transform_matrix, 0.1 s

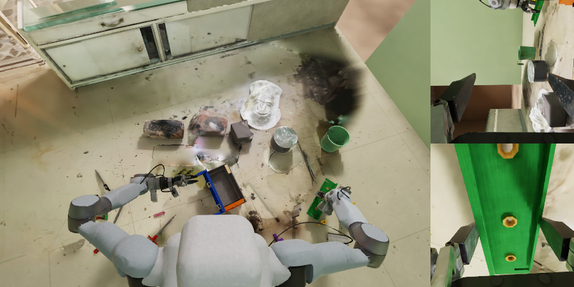R 326 -661 63, 20 -16 -97, 60 80 -1, 70. L 379 89 300, 13 -99 0, 0 0 -100, 85. Camera 46 15 1509, 41 -2 -91, 0 -100 2
right matrix: -0.776 0.597 0.202 0.326 0.575 0.802 -0.163 -0.661 -0.259 -0.010 -0.966 0.063; gripper: 0.070
left matrix: -0.992 0.001 0.129 0.379 -0.129 0.004 -0.992 0.089 -0.002 -1.000 -0.004 0.300; gripper: 0.085

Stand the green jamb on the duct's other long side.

right matrix: -0.775 0.596 0.210 0.330 0.574 0.803 -0.160 -0.660 -0.264 -0.003 -0.964 0.072; gripper: 0.056
left matrix: -0.991 0.001 0.131 0.379 -0.131 0.003 -0.991 0.089 -0.002 -1.000 -0.003 0.300; gripper: 0.086
